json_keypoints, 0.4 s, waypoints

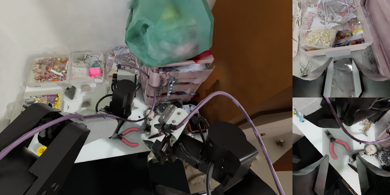R 218 -91 152, 65 67 -37, 72 -70 0, 52. L 483 -37 36, 96 -13 -26, -14 -99 -3, 34. Camera 122 -27 564, 46 -14 -88, -16 -98 8
{"right": {"points": [140.5, -171.2, 196.8, 192.4, -66.4, 152.0, 243.7, -116.3, 151.8]}, "left": {"points": [367.9, -21.6, 67.3, 478.9, -63.8, 35.5, 486.5, -10.7, 36.9]}}

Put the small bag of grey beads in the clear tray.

{"right": {"points": [140.4, -171.1, 196.6, 191.9, -66.1, 151.7, 243.7, -116.4, 151.5]}, "left": {"points": [327.0, 108.2, 108.6, 437.9, 87.2, 63.6, 438.5, 125.4, 63.5]}}
